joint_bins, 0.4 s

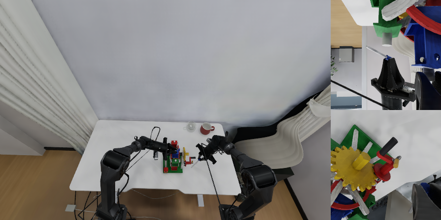R joints 11 100 -61 19 55 48, 294 -181 224, -5 27 -96, -73 -67 -15, 10. L joints -20 115 -65 -83 53 -52, 330 -14 253, 2 -87 -49, 100 2 0, 11. Camera -63 62 1103, 66 -1 -75, 1 -100 2

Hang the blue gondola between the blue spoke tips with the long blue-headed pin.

118 131 126 156 120 151 0 128 128 128 129 128 128 0
